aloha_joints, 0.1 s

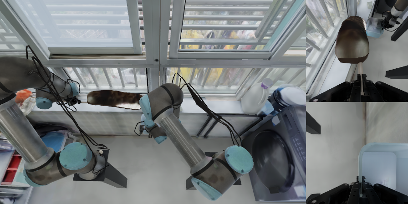R joints 127 -10 104 -191 -95 127, 347 52 -45, 14 0 -99, 99 0 14, 4. L joints 113 -59 123 -152 -114 -85, 438 560 290, 13 -38 -92, -95 -32 0, 6. Camera -171 -5 1310, 52 3 -86, 3 -100 -2
[1.965, -1.028, 2.145, -2.659, -1.985, -1.492, 0.07, 2.218, -0.175, 1.821, -3.331, -1.653, 2.217, 0.05]

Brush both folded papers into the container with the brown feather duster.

[1.936, -1.040, 2.181, -2.708, -1.986, -1.552, 0.00, 2.220, -0.174, 1.819, -3.331, -1.653, 2.219, 0.00]
